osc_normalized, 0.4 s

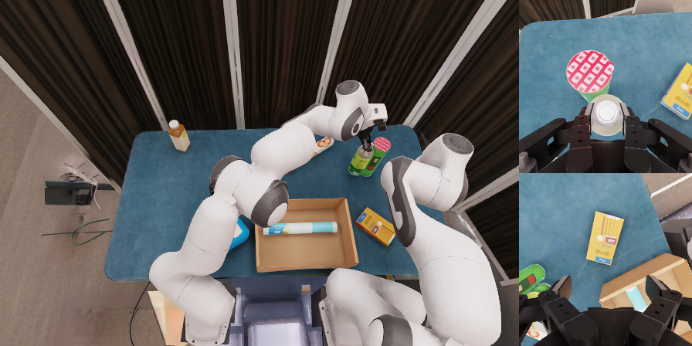R 311 -387 302, 0 0 -100, -91 41 0, 85. L 558 -333 248, -2 -46 -89, -100 3 1, 29. Camera -93 49 1205, 47 3 -88, 5 -100 -1

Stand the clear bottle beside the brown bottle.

[0.000, 0.000, 0.000, 0.000, 0.000, 0.000, -1.00, 0.005, -0.001, 0.002, 0.000, 0.000, 0.000, 0.99]
